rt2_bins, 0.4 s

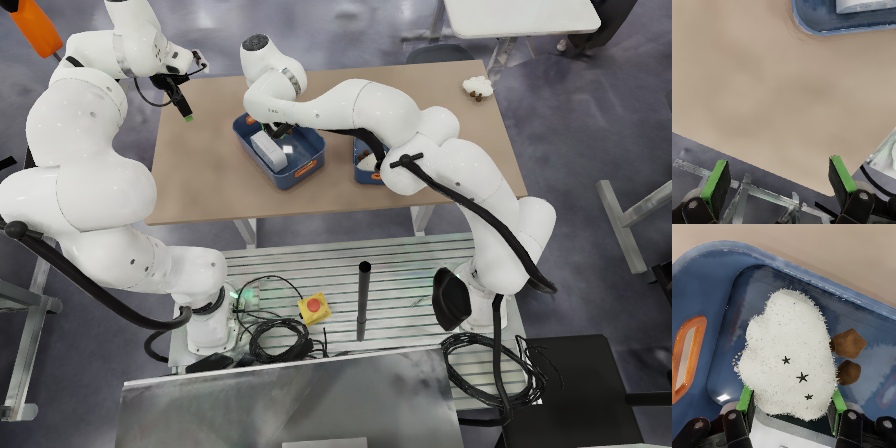R 504 192 67, 4 4 -100, -54 -84 -5, 56. L 488 433 201, 0 0 -100, -85 -52 0, 83. Camera -317 29 1047, 43 -1 -90, -7 -100 -2

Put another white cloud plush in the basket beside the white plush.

0 127 128 104 125 130 128 31 128 127 127 128 128 128 0
